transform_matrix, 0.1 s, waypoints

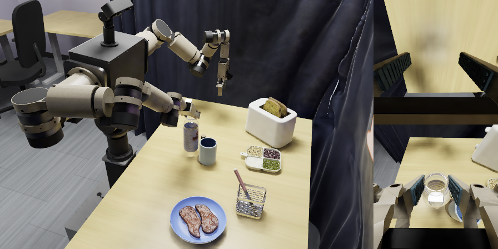R 328 101 213, -3 71 -70, 100 4 0, 38. L 387 442 175, 0 -3 -100, 2 -100 3, 76. Camera 706 -1010 968, -28 78 -56, 94 34 0
right matrix: -0.024 0.999 -0.029 0.328 0.704 0.037 0.709 0.101 0.710 -0.003 -0.704 0.213; gripper: 0.038
left matrix: 1.000 0.018 0.004 0.387 0.018 -0.999 -0.028 0.442 0.003 0.028 -1.000 0.175; gripper: 0.076

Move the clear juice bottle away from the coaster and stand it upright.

right matrix: -0.113 0.983 -0.145 0.325 0.689 0.183 0.702 0.005 0.716 -0.020 -0.698 0.213; gripper: 0.032
